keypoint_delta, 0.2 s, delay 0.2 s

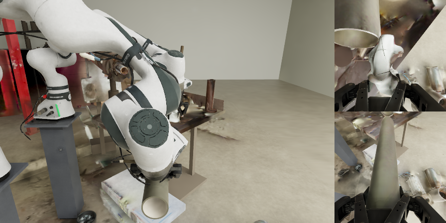R -29 407 563, 0 76 65, 100 0 -1, 67. L 39 390 1048, 1 95 32, 100 2 -9, 54. Camera 471, 0 32 95, 100 0 0

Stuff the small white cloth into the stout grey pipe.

R500500500540501500460501500 L462509488446499513525501491
